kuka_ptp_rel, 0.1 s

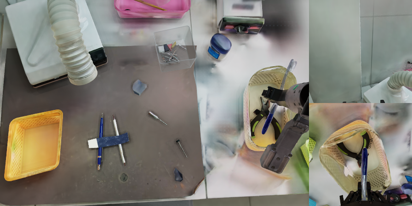R joints 129 77 -146 -122 -25 -16 63, 355 -345 110, 25 -11 -96, 43 90 1, 10. L joints 4 13 -32 -125 -2 50 -46, 464 340 239, 93 -24 -29, -25 -97 0, 71. Camera 156 -12 856, 26 -7 -96, -5 -100 6

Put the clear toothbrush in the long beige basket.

R: PTP_REL {A1 -1.03, A2 -0.21, A3 -0.58, A4 0.07, A5 -1.41, A6 0.12, A7 -1.23}
R: GRIP(0.0)
